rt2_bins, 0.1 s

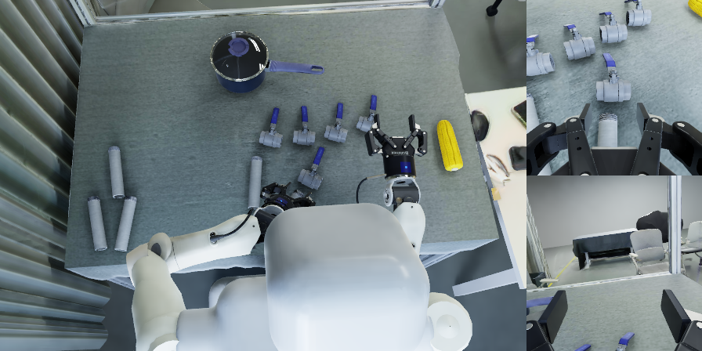R 508 -297 212, 100 -4 8, -3 -99 -13, 88. L 359 -50 105, 57 -44 -69, -55 -83 8, 55. Camera -6 54 1277, 33 -1 -94, -7 -100 -1

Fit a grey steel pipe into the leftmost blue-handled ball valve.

0 128 128 128 128 128 128 0 119 135 126 125 127 127 99
